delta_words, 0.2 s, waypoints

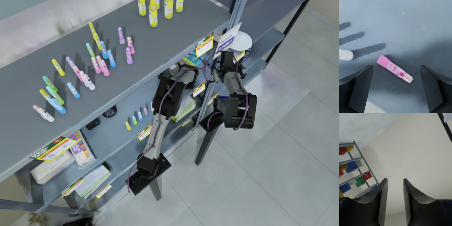R 393 845 720, 58 63 52, -20 -51 84, 24. L -35 921 641, -80 54 24, 29 1 96, 77. Camera 967, 0 87 49, 100 0 0

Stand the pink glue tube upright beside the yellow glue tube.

R right 0 tipaway 0 close 1 L right 2 down 2 near 1 tipaway 0 open 1
